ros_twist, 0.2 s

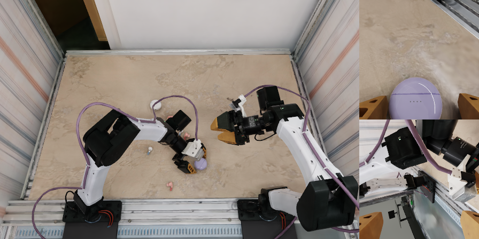R 199 -124 229, -1 92 -40, -2 -40 -92, 70. L 172 -74 18, -46 -68 -57, -84 55 3, 64. Camera -167 -7 962, 49 0 -87, -1 -100 -1

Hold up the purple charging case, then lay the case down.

right_twist: {linear: {x: 0.000, y: 0.000, z: 0.000}, angular: {x: 0.00, y: 0.00, z: 0.00}}
right_gripper: {position: 0.072}
left_twist: {linear: {x: 0.000, y: 0.000, z: 0.002}, angular: {x: 0.00, y: 0.00, z: 0.00}}
left_gripper: {position: 0.064}
